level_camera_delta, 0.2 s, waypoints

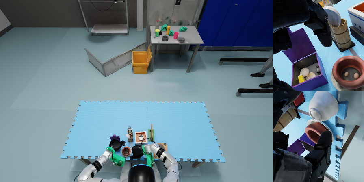R -31 1125 286, -11 97 23, -88 1 -47, 69, tips -6 41 136, -8 121 134, -43 38 56. L -164 1074 305, -4 100 5, -69 1 -72, 82, tips 4 -37 135, 1 -130 137, -38 -38 67. Camera 1182, -2 77 64, 100 3 0

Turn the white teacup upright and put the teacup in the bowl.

R498510503500500500506t500500500i500500500 L500500500500500500506t500500500i500500500
